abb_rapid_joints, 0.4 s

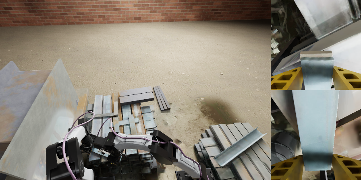R joints 73 138 115 -67 0 4, 137 162 22, -1 -1 -100, 93 -37 0, 39. L joints 14 85 40 -45 0 -54, 207 332 20, 0 0 -100, 93 -37 1, 39. Camera -110 63 858, 70 -4 -71, -7 -100 -1
T_ROB_R: MoveAbsJ [72.6,138.4,115.1,-67.5,-0.4,4.4], vmax, fine, tool0;
T_ROB_R: g_MoveTo 38.9;
T_ROB_L: MoveAbsJ [14.4,84.9,40.1,-45.1,0.2,-53.6], vmax, fine, tool0;
T_ROB_L: g_MoveTo 38.9;

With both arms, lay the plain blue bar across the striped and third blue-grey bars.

T_ROB_R: MoveAbsJ [72.4,137.2,123.5,-77.2,-0.5,4.1], vmax, fine, tool0;
T_ROB_R: g_MoveTo 0.0;
T_ROB_L: MoveAbsJ [14.1,80.1,47.6,-57.5,0.3,-54.0], vmax, fine, tool0;
T_ROB_L: g_MoveTo 0.0;
